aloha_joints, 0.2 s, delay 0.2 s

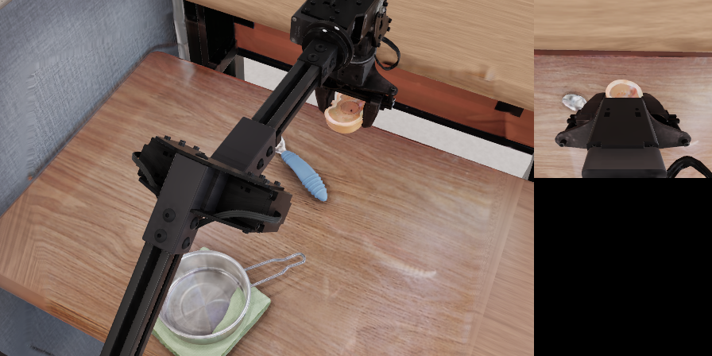R joints -3 52 -52 2 81 -4, 503 -14 76, 9 0 -100, 2 -100 0, 45. Camera 18 -152 607, 53 27 -81, 45 -89 0
[-0.045, 0.911, -0.899, 0.036, 1.421, -0.073, 0.81]

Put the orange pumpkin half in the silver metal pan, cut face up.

[-0.040, 0.748, -0.614, 0.042, 1.314, -0.137, 0.00]
